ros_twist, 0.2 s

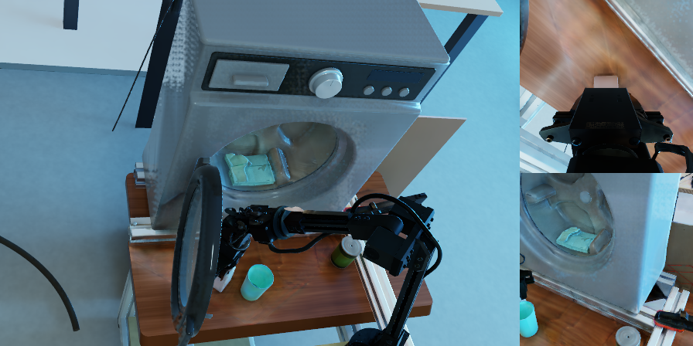R 218 190 54, 0 0 -100, 68 -73 0, 28. Camera -202 501 937, 54 -37 -76, -21 -93 30

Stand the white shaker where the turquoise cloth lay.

twist: {linear: {x: 0.000, y: -0.018, z: 0.148}, angular: {x: -0.02, y: 0.03, z: 0.00}}
gripper: {position: 0.012}
